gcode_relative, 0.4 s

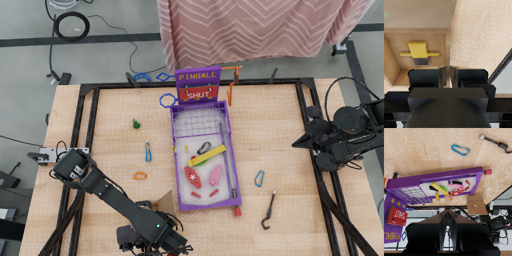R -7 -285 221, 0 72 -69, -100 1 1, 0. L -239 199 47, -7 33 -94, -98 -19 1, 5. Camera -312 22 997, 43 1 -90, -2 -100 -2

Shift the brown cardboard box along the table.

T2 G91 G1 X7.1 Y-13.2 Z9.3 A-4.9 B-3.3 C19.8 S0.0
